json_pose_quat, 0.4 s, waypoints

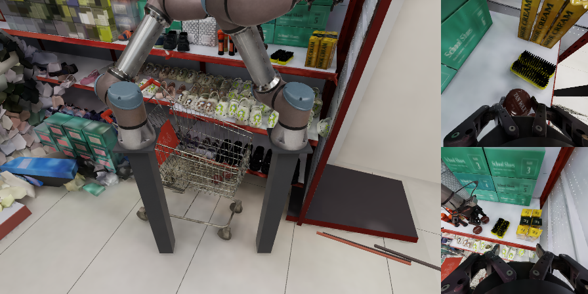R 378 -461 286, 49 -8 -87, -17 -99 0, 87. L 628 -271 62, -1 -34 -94, -100 1 0, 65. Camera -799 -27 492, 77 0 -64, 0 -100 1
{"right": {"position": [0.378, -0.461, 0.286], "rotation": [0.021, 0.963, -0.084, 0.257], "gripper": 0.087}, "left": {"position": [0.628, -0.271, 0.062], "rotation": [0.125, 0.692, -0.701, 0.121], "gripper": 0.065}}

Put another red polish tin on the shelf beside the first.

{"right": {"position": [0.377, -0.462, 0.287], "rotation": [0.022, 0.963, -0.084, 0.257], "gripper": 0.088}, "left": {"position": [0.635, -0.274, 0.020], "rotation": [0.124, 0.695, -0.697, 0.121], "gripper": 0.048}}
